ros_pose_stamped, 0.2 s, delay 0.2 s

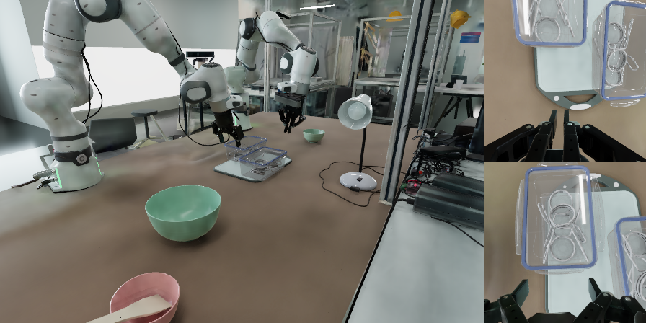R 351 -37 98, 0 31 -95, 100 -1 0, 88. L 514 181 141, -21 0 -98, -98 0 21, 13. Camera 1078 -961 465, -55 76 -36, 81 58 -1
right_pose: {position: {x: 0.3511, y: -0.0370, z: 0.0977}, orientation: {x: -0.702, y: -0.695, z: -0.110, w: 0.108}}
right_gripper: {position: 0.0880}
left_pose: {position: {x: 0.5139, y: 0.1812, z: 0.1408}, orientation: {x: 0.704, y: -0.702, z: -0.075, w: 0.078}}
left_gripper: {position: 0.0133}

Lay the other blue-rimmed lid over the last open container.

right_pose: {position: {x: 0.3507, y: -0.0337, z: 0.0786}, orientation: {x: -0.702, y: -0.695, z: -0.110, w: 0.108}}
left_gripper: {position: 0.0138}
